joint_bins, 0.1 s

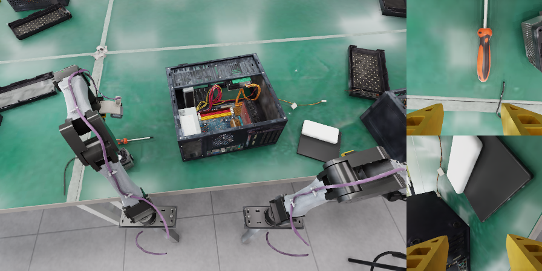R joints -82 102 67 -66 -53 -13, 171 -486 109, 78 23 -59, -57 -16 -81, 48. L joints 29 112 106 -82 0 110, 326 416 151, 2 1 -100, -99 -16 -2, 47. Camera -164 1 876, 50 3 -86, 1 -100 -3

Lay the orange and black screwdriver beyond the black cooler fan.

128 128 128 128 128 128 133 128 128 128 128 127 128 131
